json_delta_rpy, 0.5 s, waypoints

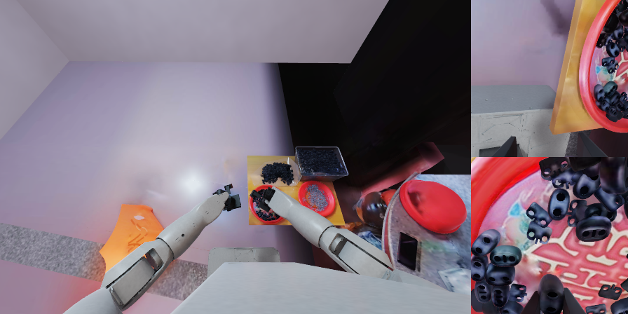R 410 -121 58, -1 1 -100, 85 -52 -2, 14. L 397 52 122, 7 -37 -93, 17 -91 38, 37. Base. Camera 161 59 1106, 49 0 -87, 0 -100 0

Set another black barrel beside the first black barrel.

{"right": {"position": {"x": -64.4, "y": -181.4, "z": 4.7}, "rotation": {"roll": -0.6, "pitch": -0.3, "yaw": 1.1}, "grip": 0.07}, "left": {"grip": 0.43}}
